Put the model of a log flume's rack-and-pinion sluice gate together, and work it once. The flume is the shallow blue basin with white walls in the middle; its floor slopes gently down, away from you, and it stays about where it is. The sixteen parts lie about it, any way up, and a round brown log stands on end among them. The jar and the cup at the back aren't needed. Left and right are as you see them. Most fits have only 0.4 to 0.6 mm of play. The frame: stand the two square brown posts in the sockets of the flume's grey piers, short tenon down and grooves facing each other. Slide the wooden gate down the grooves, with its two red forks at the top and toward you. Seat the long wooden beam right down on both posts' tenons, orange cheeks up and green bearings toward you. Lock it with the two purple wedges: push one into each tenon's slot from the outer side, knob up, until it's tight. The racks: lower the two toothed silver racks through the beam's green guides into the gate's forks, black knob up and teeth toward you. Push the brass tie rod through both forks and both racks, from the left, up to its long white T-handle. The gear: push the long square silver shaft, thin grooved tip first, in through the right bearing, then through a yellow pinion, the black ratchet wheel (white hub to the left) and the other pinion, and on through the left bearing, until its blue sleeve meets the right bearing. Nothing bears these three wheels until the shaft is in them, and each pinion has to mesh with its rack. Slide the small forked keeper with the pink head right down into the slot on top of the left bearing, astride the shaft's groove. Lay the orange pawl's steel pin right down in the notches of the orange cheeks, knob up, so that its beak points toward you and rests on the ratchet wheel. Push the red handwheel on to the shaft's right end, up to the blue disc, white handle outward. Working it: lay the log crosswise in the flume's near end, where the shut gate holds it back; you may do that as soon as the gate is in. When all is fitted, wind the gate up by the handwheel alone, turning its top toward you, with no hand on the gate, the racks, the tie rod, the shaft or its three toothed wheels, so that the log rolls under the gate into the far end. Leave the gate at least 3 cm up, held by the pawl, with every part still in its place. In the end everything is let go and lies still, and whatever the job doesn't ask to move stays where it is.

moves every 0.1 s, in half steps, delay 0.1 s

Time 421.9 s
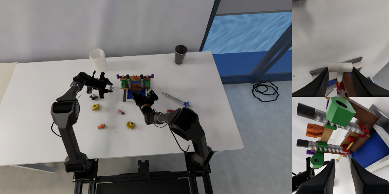C561 R479721380461535585547587486027 L438731396550582526501469595041

L520498498
L518498500
L518496500
L518498500
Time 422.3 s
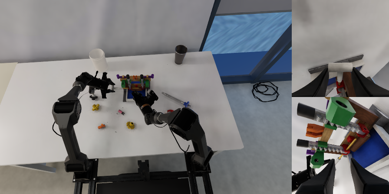C561 R479721380461535585547587486027 L442731396550582526500469595041

L513498499
L507498499
hold
hold
